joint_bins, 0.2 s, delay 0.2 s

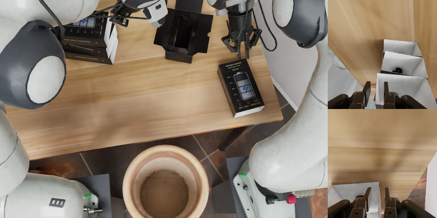R joints -3 29 4 -118 -11 111 2, 420 -328 42, -56 -15 -81, 14 -99 9, 25. L joints -13 23 -23 -110 48 112 40, 554 96 167, 20 54 -82, -97 22 -9, 26. Camera -59 15 1013, 31 -4 -95, -13 -99 0

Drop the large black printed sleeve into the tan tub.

128 128 128 127 128 129 128 74 128 128 128 128 128 128 128 76
